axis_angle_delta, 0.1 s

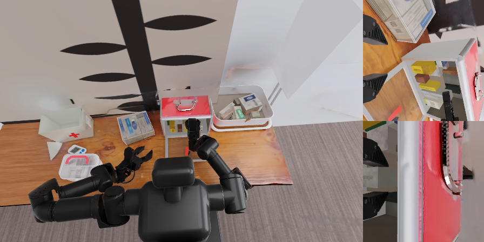R 562 -129 144, 87 -2 -50, -2 -100 0, 44. L 357 171 173, 71 -41 -57, -49 -87 0, 51. Camera -146 -41 1357, 51 -1 -86, -6 -100 -2

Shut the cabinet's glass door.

right position: -1.9 0.3 0.9; rotation: 0.20 0.22 0.95 0.3; gripper: 4.5
left position: 0.0 0.0 0.0; gripper: 5.2
